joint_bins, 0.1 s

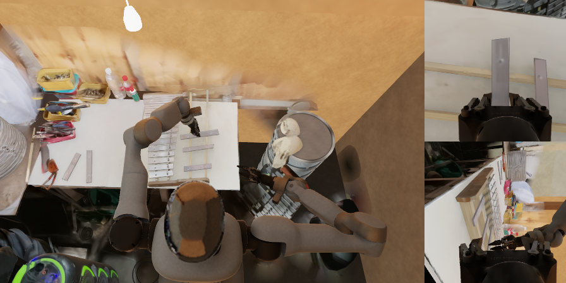R joints -26 5 -57 108 -48 23 33, 369 -182 181, 43 87 -25, 9 23 97, 74. L joints 155 84 -61 -43 -84 14 49, 640 37 68, 5 -31 -95, -99 -15 0, 34. Camera -115 -30 1385, 47 -1 -88, 2 -100 2

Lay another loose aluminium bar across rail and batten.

128 128 128 128 128 128 128 188 128 128 128 128 128 128 127 0
